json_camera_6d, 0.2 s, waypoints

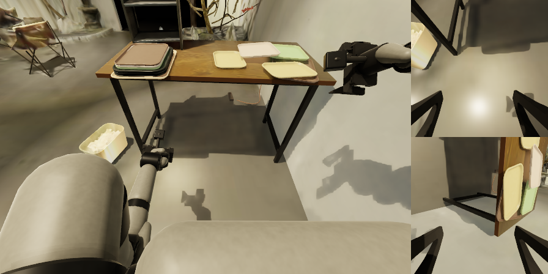R 389 -182 504, -12 -1 99, 3 -100 0, 90. L -224 72 812, -14 -5 99, 98 14 15, 89. Base. Camera 375, 1 -70 -71
{"right": {"position": [0.389, -0.182, 0.504], "rotation": [-0.992, -0.029, -0.120, 0.030, -1.000, -0.003], "gripper": 0.090}, "left": {"position": [-0.224, 0.072, 0.812], "rotation": [0.142, -0.989, -0.030, 0.980, 0.136, 0.148], "gripper": 0.089}, "base": [0.000, 0.000, 0.000]}

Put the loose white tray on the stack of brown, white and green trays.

{"right": {"position": [0.389, -0.182, 0.504], "rotation": [-0.992, -0.029, -0.119, 0.030, -1.000, -0.004], "gripper": 0.089}, "left": {"position": [-0.224, 0.072, 0.812], "rotation": [0.142, -0.989, -0.030, 0.980, 0.136, 0.148], "gripper": 0.089}, "base": [0.009, 0.002, 0.001]}
